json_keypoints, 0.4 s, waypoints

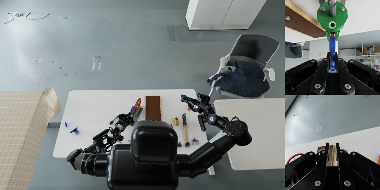R 497 -296 281, 80 33 -50, 10 -90 -43, 17. L 402 94 164, 82 -37 -44, 41 91 1, 10. Camera -134 13 1267, 54 -1 -84, 1 -100 2
{"right": {"points": [401.0, -335.4, 340.7, 495.5, -279.8, 288.7, 499.1, -312.7, 272.9]}, "left": {"points": [303.4, 138.3, 216.6, 408.0, 108.1, 163.9, 395.4, 80.3, 163.6]}}

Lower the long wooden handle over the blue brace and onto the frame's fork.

{"right": {"points": [401.0, -335.3, 340.7, 495.6, -280.1, 288.5, 499.1, -312.5, 273.1]}, "left": {"points": [307.9, 135.0, 206.7, 410.3, 99.9, 154.0, 402.0, 81.7, 153.8]}}
